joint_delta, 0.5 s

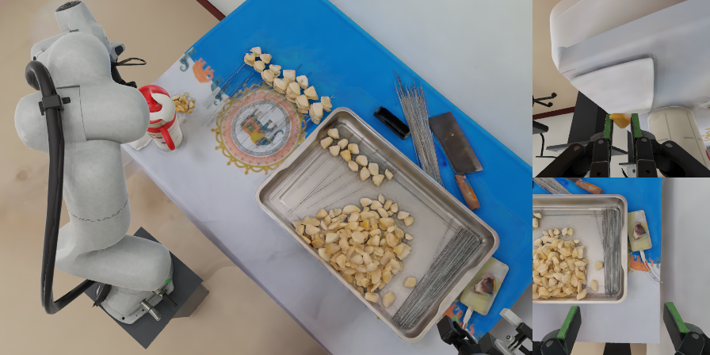R joints -4 -62 -6 -160 -3 126 -4, 346 -365 379, 46 -2 -89, -2 -100 1, 90. L joints 27 29 27 -115 -17 108 3, 290 650 53, -25 -47 -85, 90 -44 -2, 23. Camera 133 -17 1363, 20 17 -97, 64 -77 0

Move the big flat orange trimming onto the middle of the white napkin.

L498485495441467562497477
